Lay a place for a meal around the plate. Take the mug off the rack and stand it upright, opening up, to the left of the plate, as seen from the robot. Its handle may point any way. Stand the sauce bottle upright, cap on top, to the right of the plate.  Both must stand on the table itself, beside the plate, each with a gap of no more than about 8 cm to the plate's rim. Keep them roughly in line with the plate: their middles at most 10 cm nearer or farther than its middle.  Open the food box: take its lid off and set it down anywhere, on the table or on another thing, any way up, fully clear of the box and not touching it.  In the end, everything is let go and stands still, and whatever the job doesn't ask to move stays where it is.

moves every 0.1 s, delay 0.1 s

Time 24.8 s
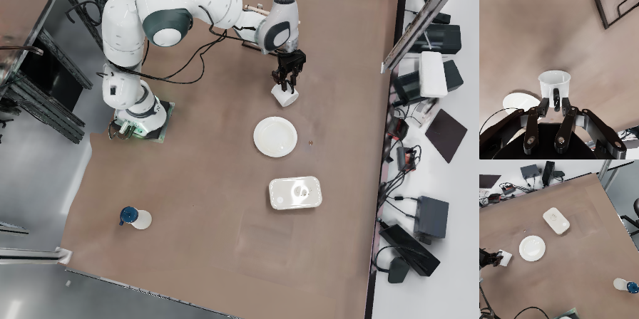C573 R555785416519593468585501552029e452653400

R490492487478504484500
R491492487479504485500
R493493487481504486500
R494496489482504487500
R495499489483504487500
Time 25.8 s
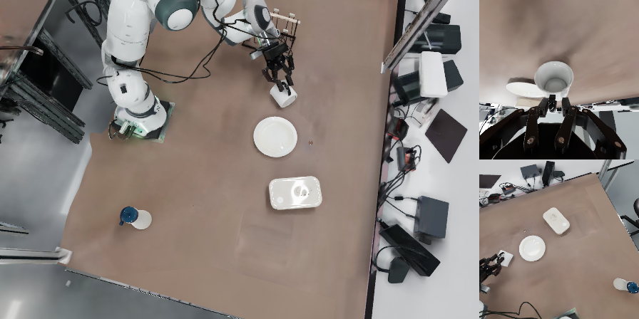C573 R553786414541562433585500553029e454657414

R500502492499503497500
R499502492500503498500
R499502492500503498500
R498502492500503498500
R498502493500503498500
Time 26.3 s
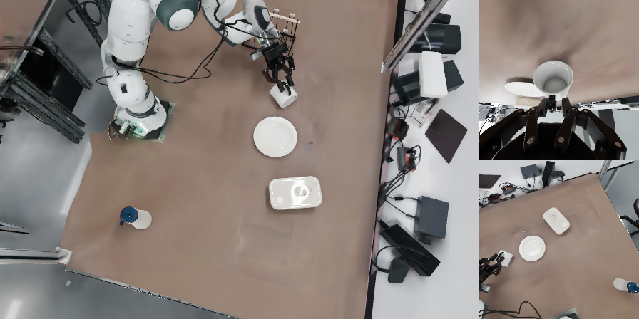C573 R553786414541561433585499552029e455658414

R498502494
R498502496
R498501498
R498501499
R498501499
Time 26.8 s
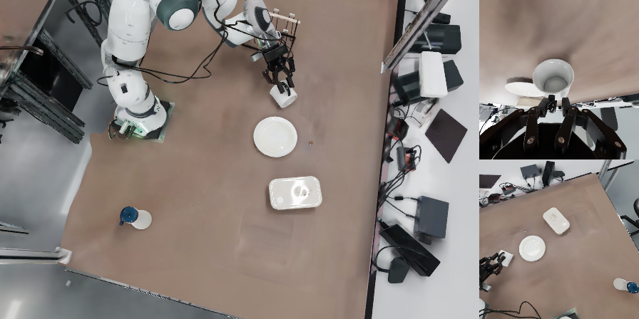C573 R554786413541561432586498550029e455658414

R498501499
R498501499500500501472
R498501499500500501472
R498501500500500501474
R498501501500500501481
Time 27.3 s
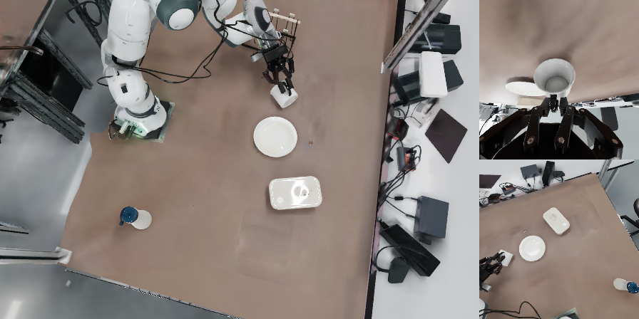C573 R554785412541560431586498550014e455658414

R498493501501500501486
R499484501501500501486
R500479500505500503486
R501473498509500505490
R503471494517499510490
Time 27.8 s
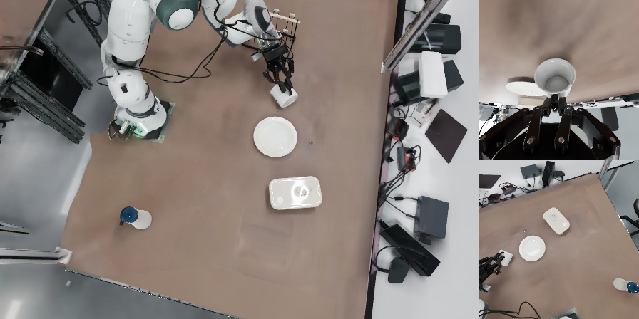C573 R553785413539562432587498549014e454657412

R506468490523499513490
R506468485527498516490
R505468484529498517490
R503475486531497517490
R503482490532496516490
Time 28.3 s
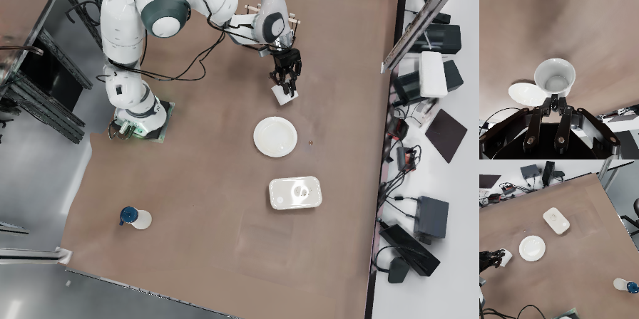C573 R555781407522588457589500546014e450652402

R504488492532496516490
R506491494532496516490
R509495496532496515490
R512500498532496515490
R512506500533496516490
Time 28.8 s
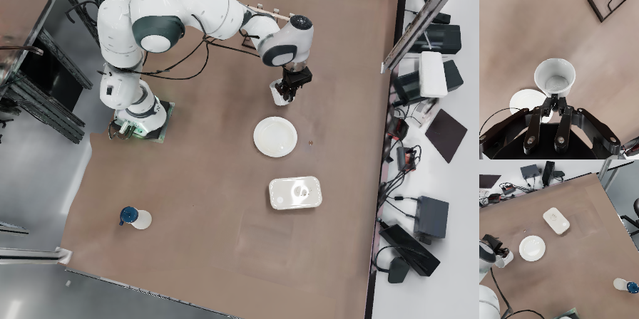C573 R553783402500600496589501545014e452654391

R513509502534496517490
R514512505534496516490
R516514506534496515490
R517513508531497513490
R517511510529497511490
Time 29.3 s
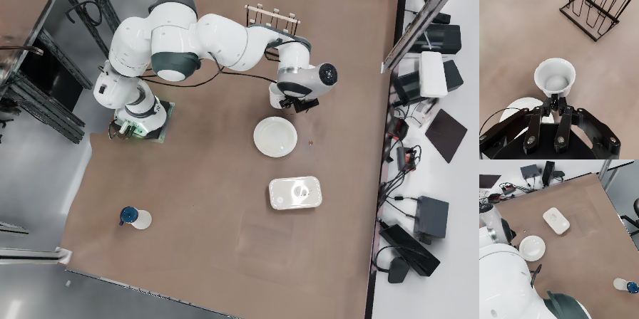C573 R552792400480594529589505545014e462664379

R517510511523497507490
R517509511518498504490
R515504510513498501490
R513499510510498499490
R512497508507498498490
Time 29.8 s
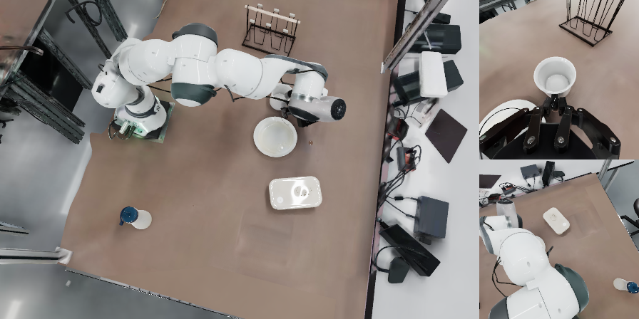C573 R554801401470583548589505546014e472679370

R510500507506498497490
R509500507505498497490
R508500507505498497490
R508500507505498497490
R508500507505498497490
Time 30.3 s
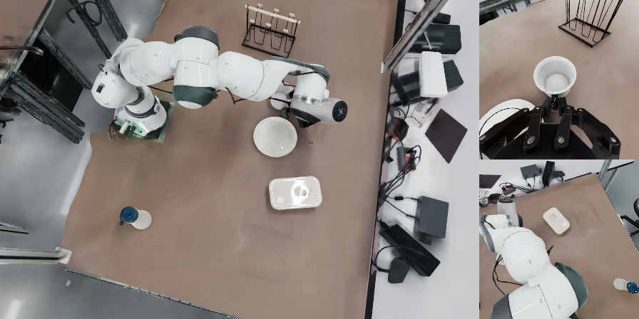C573 R554802401470582548588505546014e473681370

R508500506505498497490
R508500506505498497490
R508499506505498497490
R508499506504498497490
R504500503502499498540
R500500501500500500540
R503490495500500500540
R509477489500500499540
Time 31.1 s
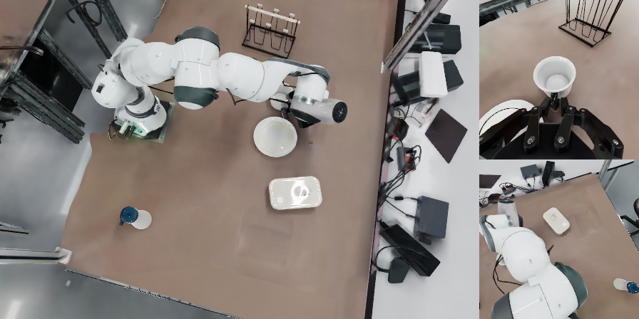C573 R553803401469582549589507546028e473682370

R514458483500500499535
R516443479500499499529
R513436479499498499523
R509434481498496498517
R504449479494491498511
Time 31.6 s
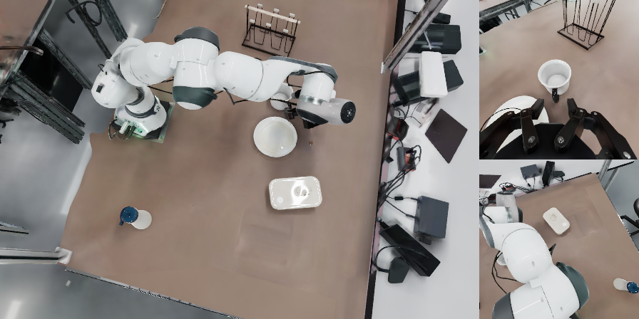C573 R558790395469582548589507545058e472681370

R499465475489487499505
R497480468484480499500
R496490463479476500500
R497494459477472500500
R499495457477471500500
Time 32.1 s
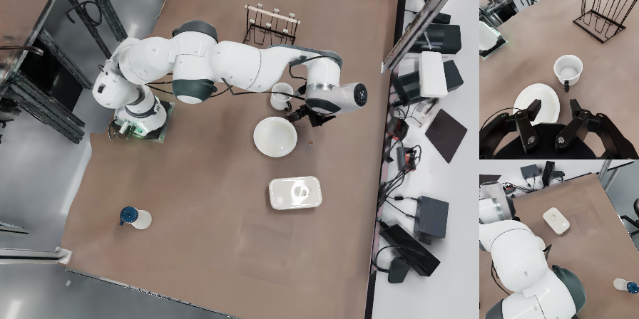C573 R556785383460589521578520560063e473679374

R499495456477470500500
R499494454477470500500
R498494453477470501500
R496494454477470501500
R495495454477470501500
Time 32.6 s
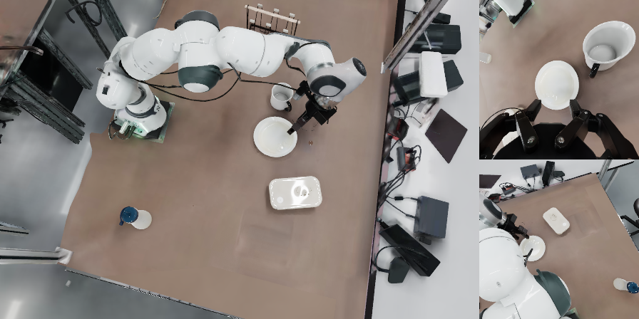C573 R555788366458588477553544572063e474678382

R494494455477470501500
R492492455477469501500
R491491456477469501500
R490491457478469501500
R489491458478470501500
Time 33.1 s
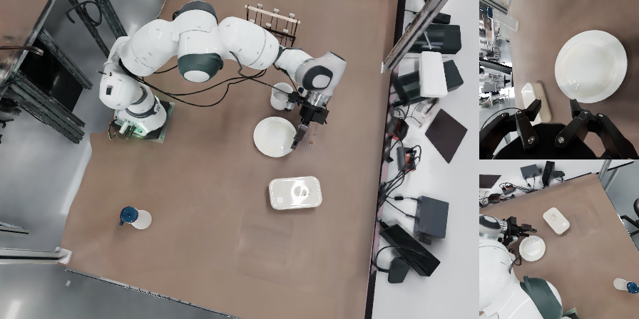C573 R555791348472572436525569567063e474676388

R488491459478472501500
R488491461478473501500
R489491468481476501500
R491491474484479501500
R493489483489484500500
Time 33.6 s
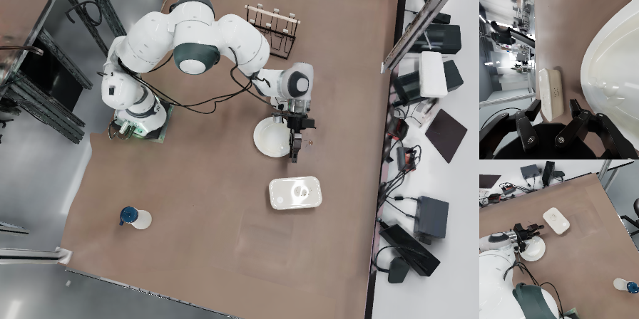C573 R553792333493550414506587550063e472673391

R495488489493488500500
R497487496497492500500
R498486500500495500500
R499486502501496499500
R500486503502497499500
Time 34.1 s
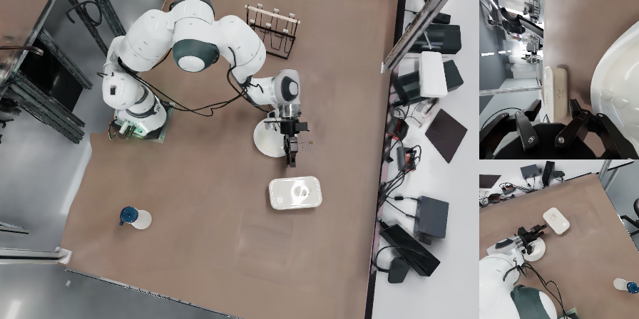C573 R552792329502541409500591541063e471672392

R499487502
R499488502
R498489502
R498493501
R499497501
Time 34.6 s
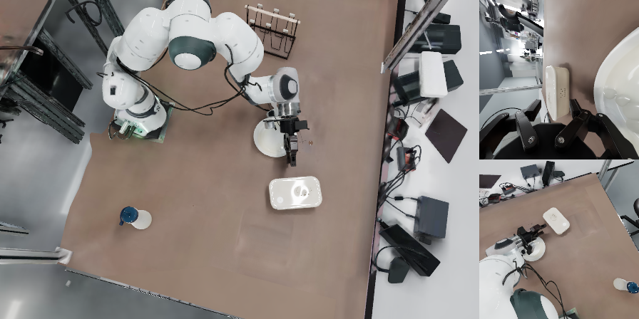C573 R552789329504543410500590543063e470670392

hold
R501502499
R502502499
R502502499
R502502499
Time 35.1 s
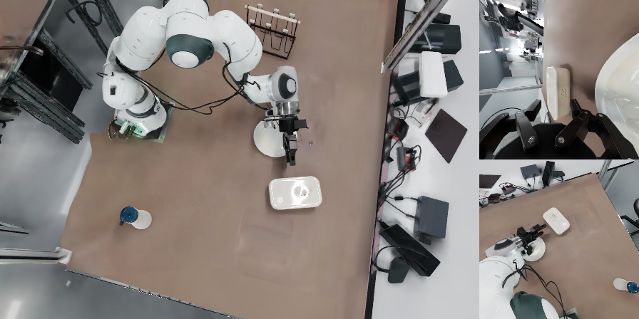C573 R551788329505543410500590543063e468668392

R502502499
R502502499
R502502499
R502502500
R502502500
R502502500
R502502500
R502501500
R502501500
hold
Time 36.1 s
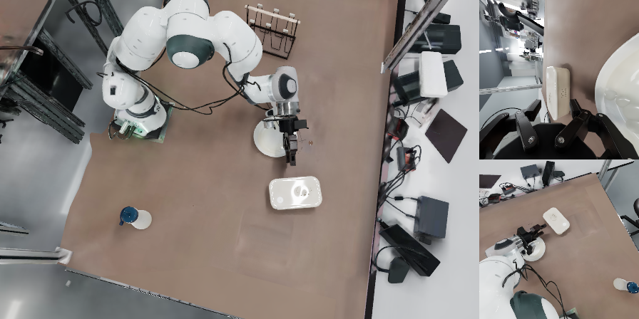C573 R552789329505543410499590543063e469669392

hold
hold
hold
hold
R502500500500501500467
R506501500500502500467
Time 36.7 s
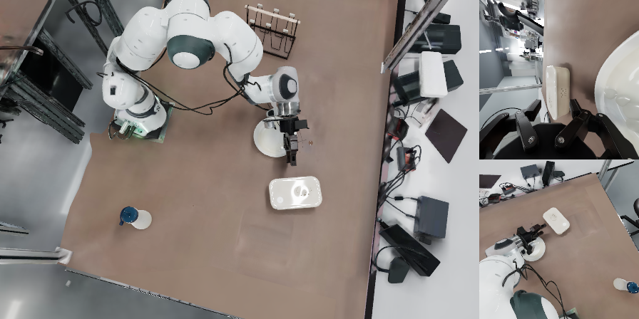C573 R552789329505543410499590543062e469669392

R506503492500502500469
R504507484500502500476
R501508479500502501482
R500508477500501501489
R502506480500500500495
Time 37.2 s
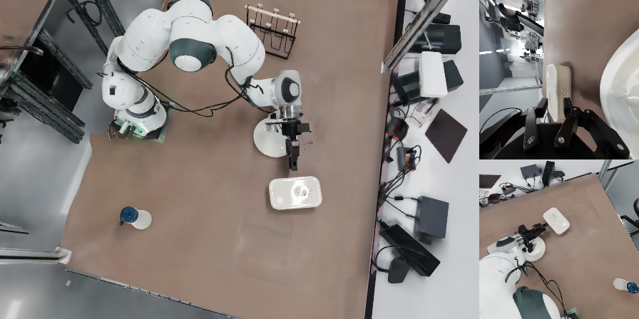C573 R553790324503543410500590543030e471671391

R503504483
R504502486
R504501488
R503501492
R503501496
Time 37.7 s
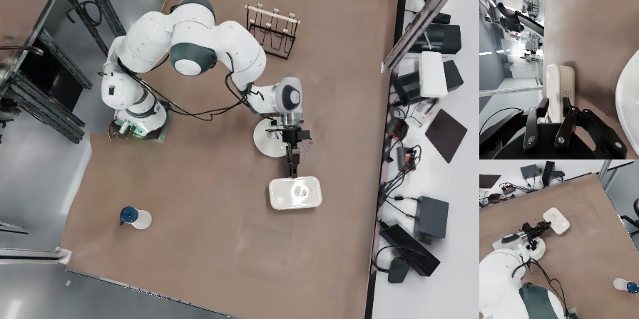C573 R553791319503542410500591542030e471672389

R502501498
R502501500
R502501500
R502501500
hold
hold
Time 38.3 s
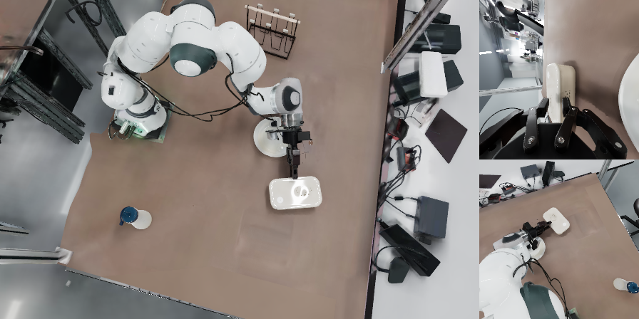C573 R554791318503543410500590543030e471672388

hold
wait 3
R500500496
R500501493
R500501494
R500501496
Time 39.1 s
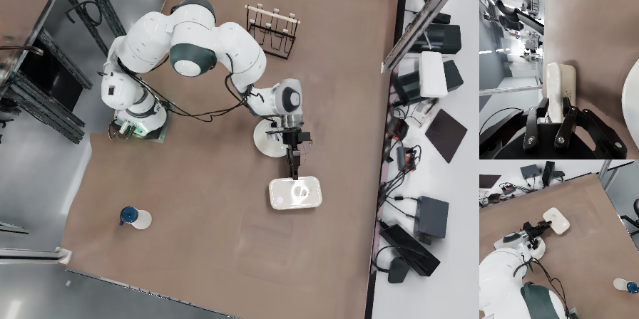C573 R554791317504543410500590543030e471672388

R501501498
hold
hold
hold
hold
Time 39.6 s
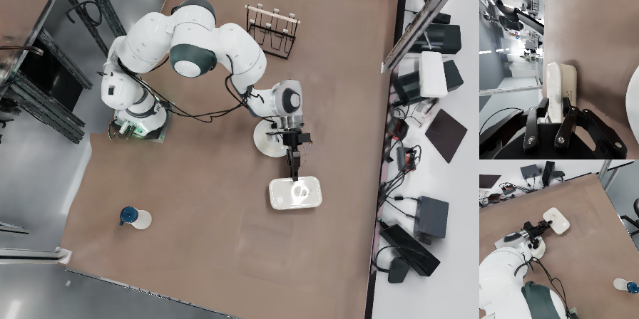C573 R554792317504543410500590543030e472673388

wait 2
R500499500500500500470
R500499501500500500470
R500499501500500500472
R499499501500500500479
R499498500500500500485
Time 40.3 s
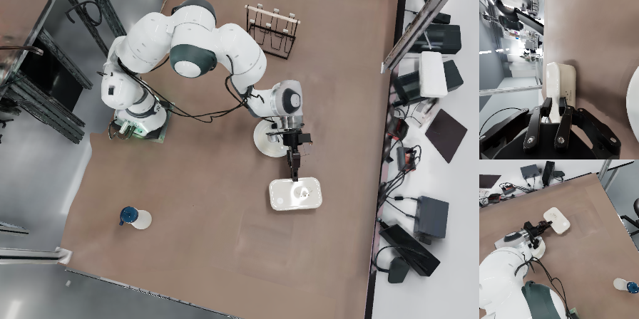C573 R554792316504543410500590543012e472673388

R499498500500500500492
R499492500
R499487500
R499478500
R498471501
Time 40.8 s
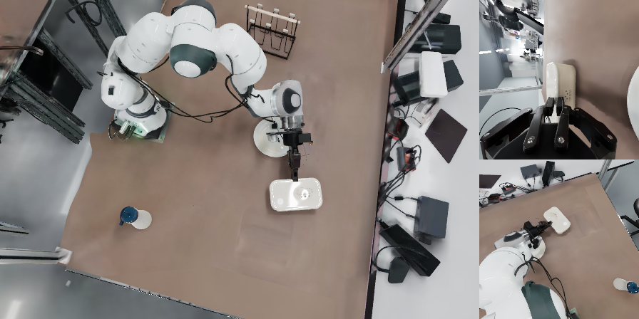C573 R555791316504543410500590543005e471672388

R497463501
R494459501
R490464502
R486470502501502502496
R484481503501502503496
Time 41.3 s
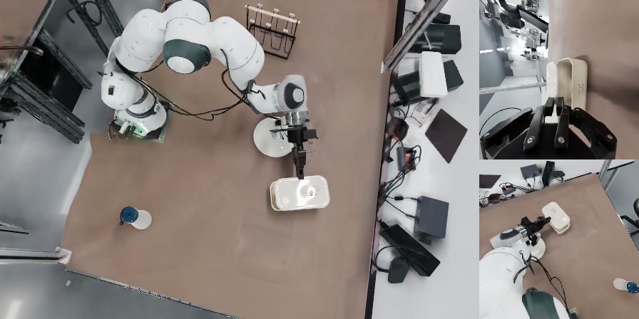C573 R558780316506542409501591542005e468668388

R484489504501502503496
R484494504501502503496
R485496504501503502496
R486496503500503502496
R486495503500502502496
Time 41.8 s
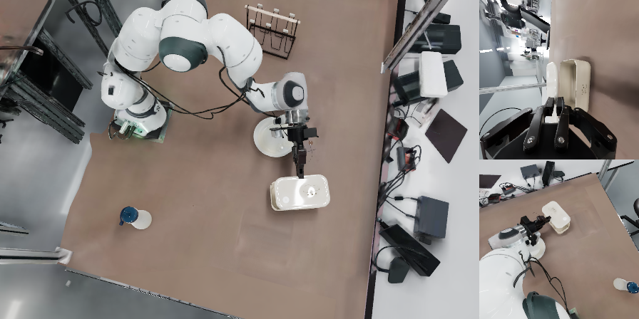C573 R557778316505543410500590543005e466666388

R488494503
R491495502
R495495501
R498498500
hold
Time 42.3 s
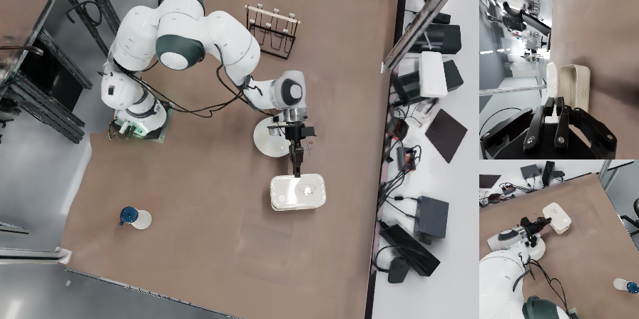C573 R554776317504543410500590543005e465664388

hold
R502502500
R502501500
R502501500
R502501500
R502501500
R502501500
R502501500
R502501500
R502501500
R502501500
R502501500
R502501500
R502501500
R502501500
R502500499
R502500499
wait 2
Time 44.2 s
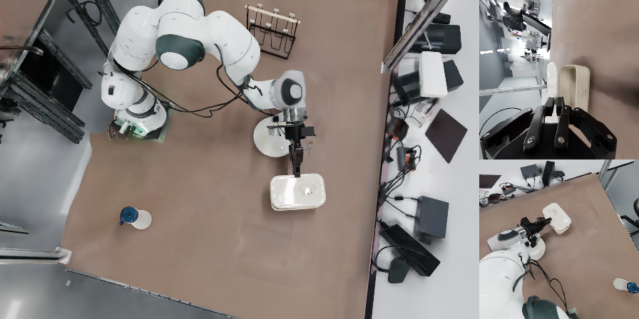C573 R554777317504543410499590543005e465664388

hold
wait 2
R488499497501503500496
R476498495502505499496
R452498490504509499496
R431497487506512499496
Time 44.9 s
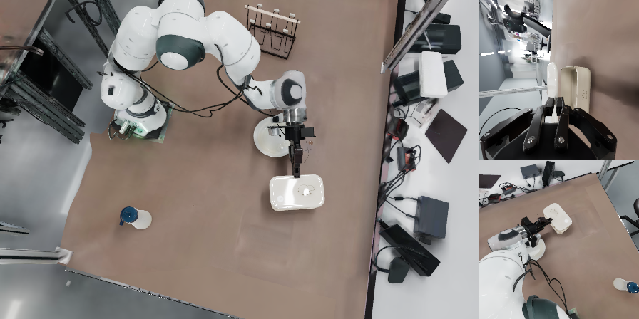C573 R551777315500543410501590543005e463663388

R413495484508515498496
R404493484509516498496
R400494485510517497496
R400497488511516497496
R407512491511516496496
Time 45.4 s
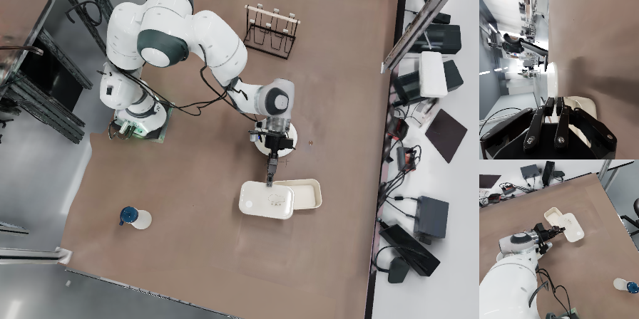C573 R521777307481548414511588547005e455656385

R414525494511515495496
R430536497510513495496
R444542499509511496496
R464543502507508496496
R479545504506505496496
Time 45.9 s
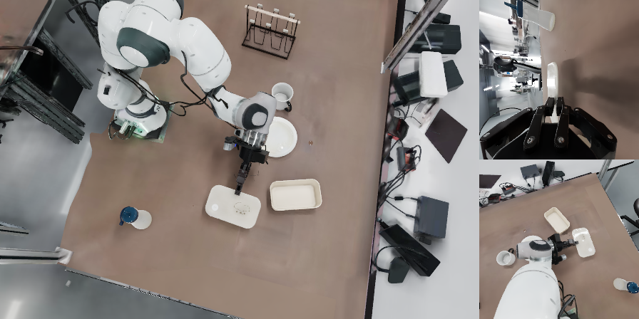C573 R496788304469555423521583551004e451653381

R490541505505503497496
R496536504504501497496
R500529501503501497496
R503523499502500497496
R504516498502499497496
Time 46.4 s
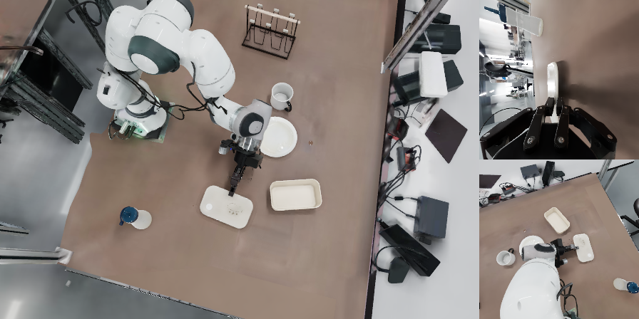C573 R492799306467557425523582553004e455657379

R504511498502499497496
R503507498502499497496
R503505498502499497496
R503504498502499497496
R502504499502499497496
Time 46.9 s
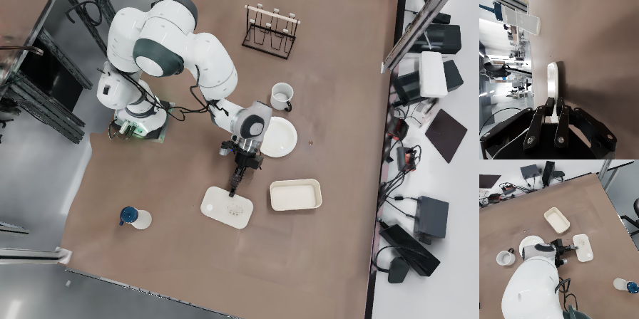C573 R493801306467557425523582552004e457659379

R501504499
R500504500
R500503502
R499502502
R499501503
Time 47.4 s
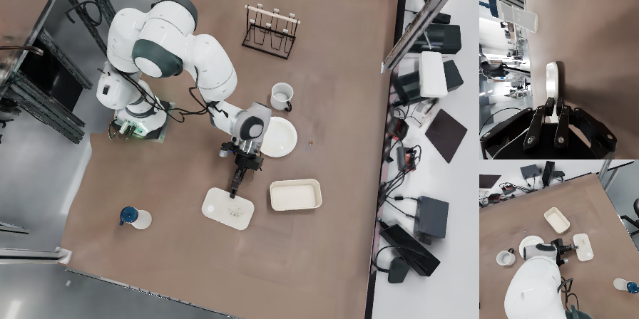C573 R494802305469559425524581554004e457659378

R498501503
R498500503
R498500502
R498500502
R498500502
R498499502
R499499502
R499499501
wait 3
R502493507500500501540
R505486514500500501540
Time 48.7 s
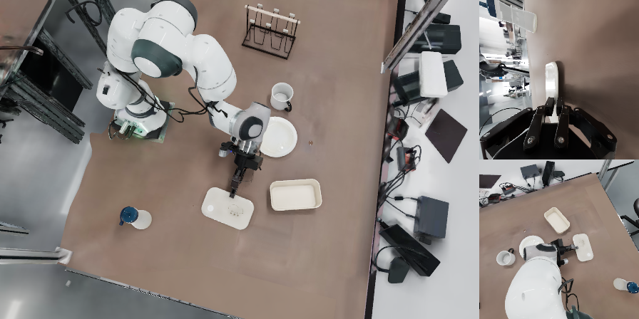C573 R493802305469560426524580554005e456658378

R508479520499501501540
R509471522499501501540
R508455521498500502540
R505443519498500503539
R498437514498502502533
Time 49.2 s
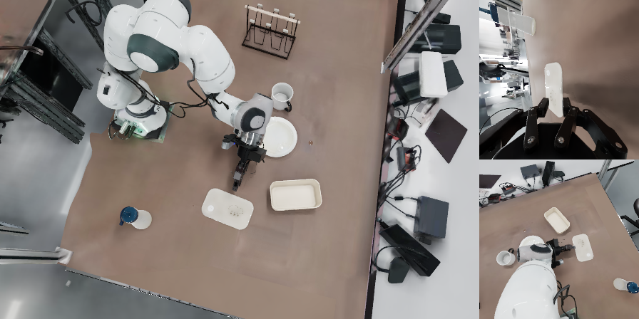C573 R498795313471561427527579555037e451654381

R492435511498505501527
R477445502499512497520
R465455495500519494514
R453464488502525490508
R445469483502530487500
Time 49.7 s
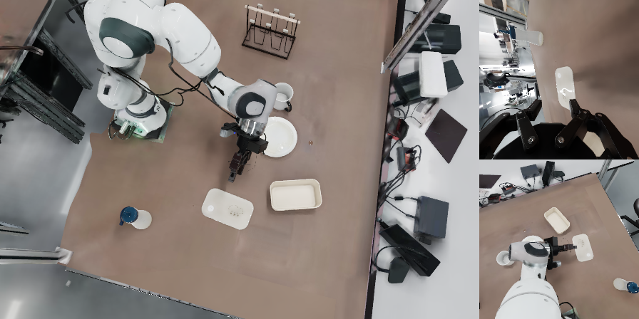C573 R492778315465564432542576550063e438646385

R441472480502532485500
R441474482502533484500
R442478484502533483500
R444481485502533482500
R445485485502533481500
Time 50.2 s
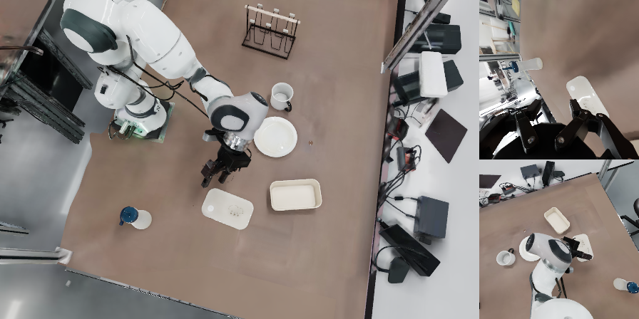C573 R470771307454574451573563526063e422641384

R445487485502533481500
R445488485503533480500
R446488486503533480500
R447487486503532480500
R448487486502532480500
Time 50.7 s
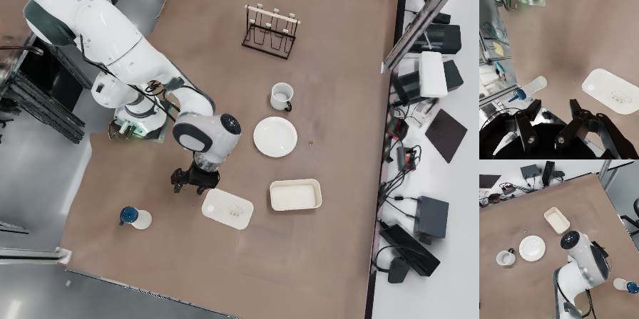C573 R448768300457586472590543492063e406639386

R448487485502532480500
R449488485502533480500
R449488485503533480500
R450487484503533481500
R451486483503533481500
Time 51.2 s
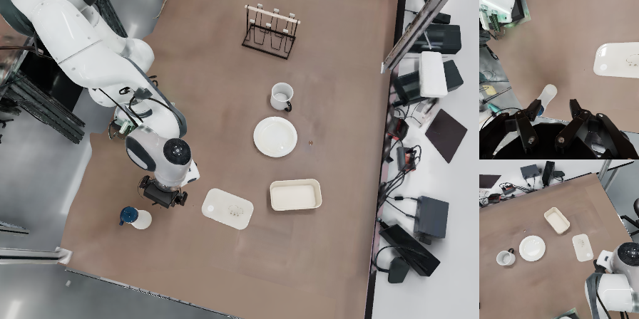C573 R427765294471595489586521454063e393639391

R451485481502532481500
R454484480502530482500
R457483479502529483500
R464484481502524486500
R470485482502520488500
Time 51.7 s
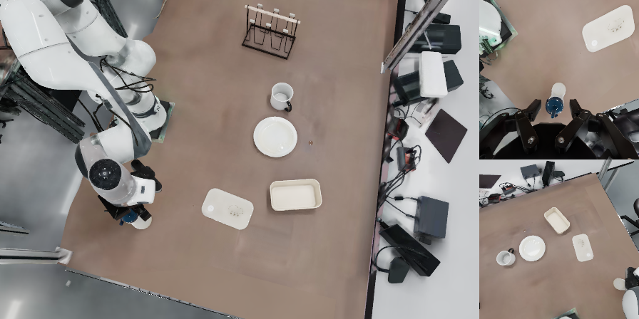C573 R411762290490599497566505425063e385641395

R478487486502514491500
R484489488502510494500
R491491491502505497500
R495492493
R497493495
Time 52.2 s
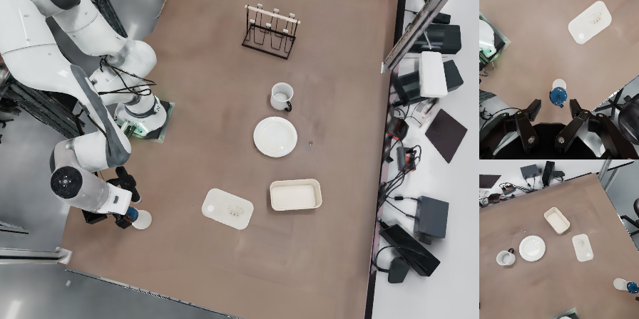C573 R404759287500600498552499414063e383641396

R497494495
R497494495
R497495496
R497497498
R498499499
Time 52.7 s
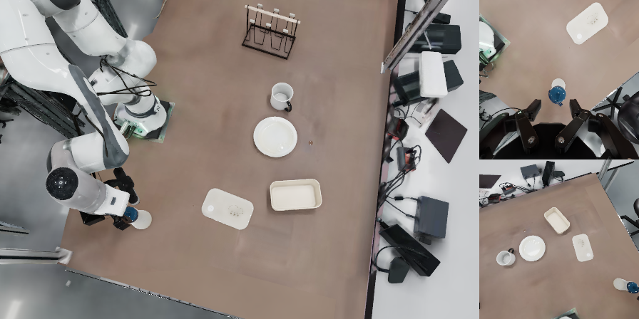C573 R403758286501600499551499414063e383641396

hold
hold
hold
hold
hold
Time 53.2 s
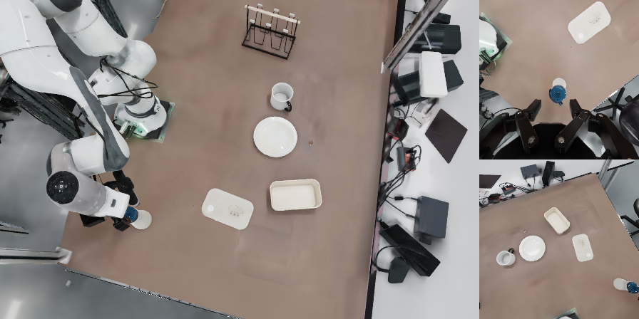C573 R403758286500600500552501415063e384641394

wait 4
R501510500
R501520500
R502532500
R502542498
R503547498
R502548497
